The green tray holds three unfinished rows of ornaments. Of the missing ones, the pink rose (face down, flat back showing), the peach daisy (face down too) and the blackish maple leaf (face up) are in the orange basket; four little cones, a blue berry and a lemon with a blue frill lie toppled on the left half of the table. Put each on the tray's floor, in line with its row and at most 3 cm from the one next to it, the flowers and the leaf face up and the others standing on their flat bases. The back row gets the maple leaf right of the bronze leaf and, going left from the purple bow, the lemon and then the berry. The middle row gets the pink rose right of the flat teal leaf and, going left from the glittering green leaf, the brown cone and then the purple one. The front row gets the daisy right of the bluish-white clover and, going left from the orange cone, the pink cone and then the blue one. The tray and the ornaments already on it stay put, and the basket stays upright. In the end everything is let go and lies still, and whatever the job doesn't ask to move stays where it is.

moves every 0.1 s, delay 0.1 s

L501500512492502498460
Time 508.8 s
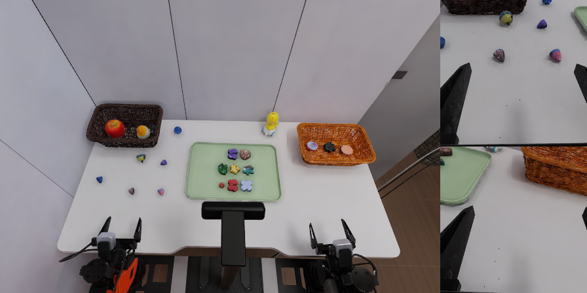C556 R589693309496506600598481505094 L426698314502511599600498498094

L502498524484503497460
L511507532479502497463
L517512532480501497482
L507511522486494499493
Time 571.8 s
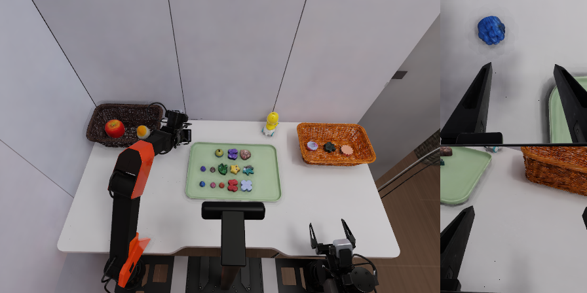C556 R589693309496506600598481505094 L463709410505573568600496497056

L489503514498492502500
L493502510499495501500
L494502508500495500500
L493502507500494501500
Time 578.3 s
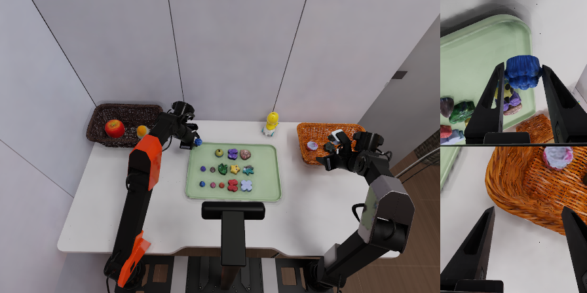C556 R602693372478575562594499535058 L481712399537588529515463592033

R508518532491496500500 L515508488488491489490
R508521531491495498500 L514509489487491490490
R506524528491495498500 L513509490487491490490
R504523525493496498500 L511509492488492491490
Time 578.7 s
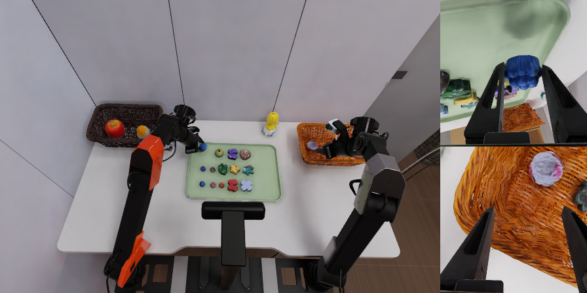C556 R605698384475581553591501541058 L487715394548586519497480598033

R503518517495497498500 L507507494492494495490
R502515513496497498500 L505506497494495496490
R502513511496498498500 L505504497493495495490
R502511511497498498500 L504504497494495496490
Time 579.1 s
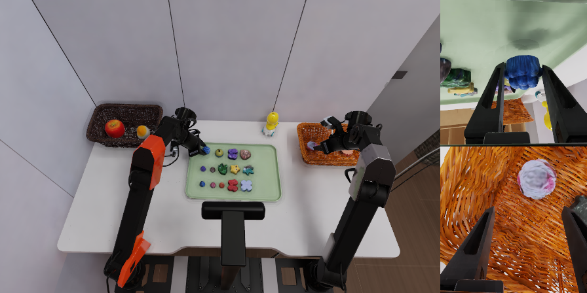C556 R606704390476585547590501544058 L490717392554583513487493599033

R501511509497498499500 L503505498495495497490
R501508505 L502502499497497498490
R500506504498498499500 L501502500
R500506505498498498500 L500502500
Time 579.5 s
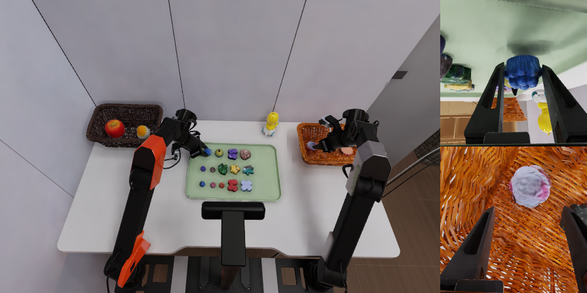C556 R607707393476587544589502546058 L491719391557582511482500598033

R501506506 L500503500
R500508506498498499500 L500503500
R500507504
R500504503 L500500500500500500514
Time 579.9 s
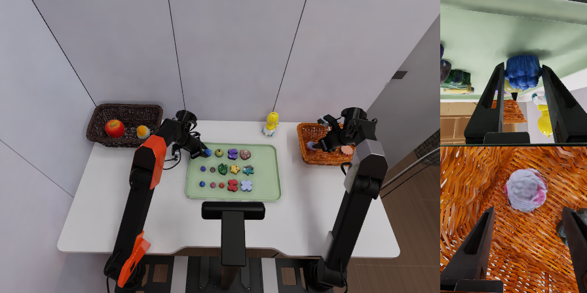C556 R608708395477588542588501548058 L491721391557582510482500598033

R500503500 L500500501500500500514
L500500500500500500511
hold
hold
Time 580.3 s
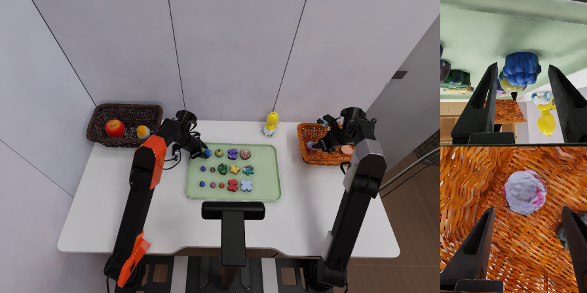C556 R608709396476588541588501548058 L491721391557582511482500598045

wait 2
R497507503498500498500
R495514505496500497500
R493515505495500498500
R496514503497500500500
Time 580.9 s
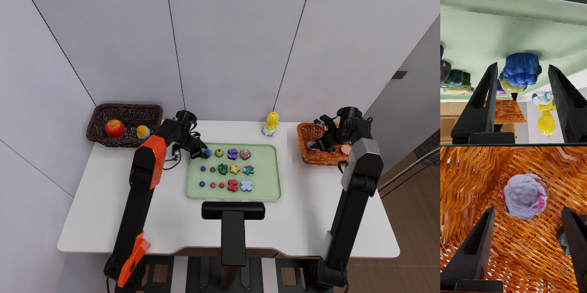C556 R607712397479590538588499548058 L491721391557582510482500598045

R498512503
R499510502
R498509502
R498508502
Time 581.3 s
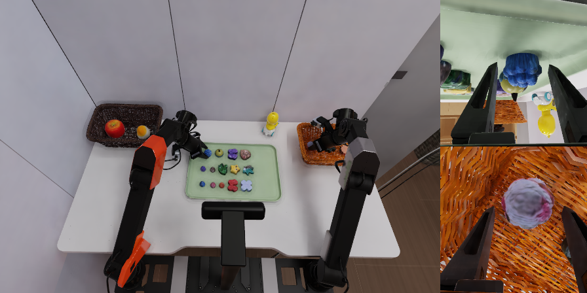C556 R606716397480591537587500548058 L491721391557582510482500598045

R498509502
R498509502
R498507501
R498504501499500500460
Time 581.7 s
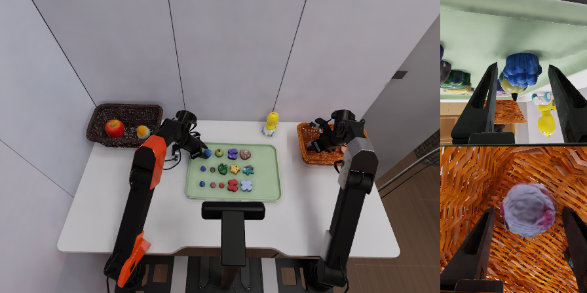C556 R605719398479591537587500549058 L491721391557582510482500598045

R499501501500501500460
R500501501500501500460
R500500500500500501460
R500500500500500500460
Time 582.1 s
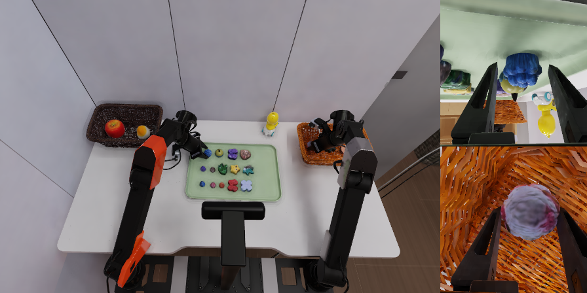C556 R605719398480591537588500548045 L491721391557582510482500598045

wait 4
R500492500 L499494500
R500484500 L498489500
R498476499503501506490 L507481501506503495500
R496470497507502511490 L517476502511506491500
